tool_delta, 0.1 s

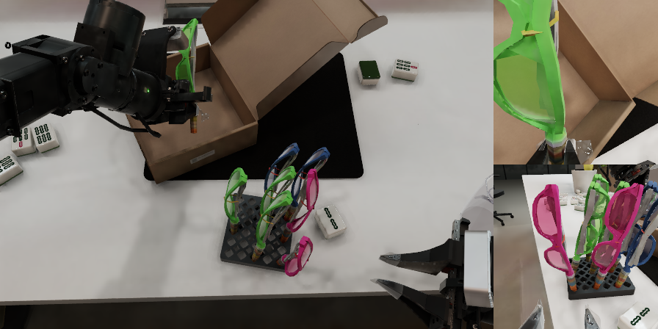R 171 498 148, -95 10 31, 31 -2 95, 28. L -87 504 394, 48 79 38, 87 -40 -27, 10. Camera 603, 0 86 51, 100 0 0

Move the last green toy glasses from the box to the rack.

R500500500500500500499 L501504471492516520490
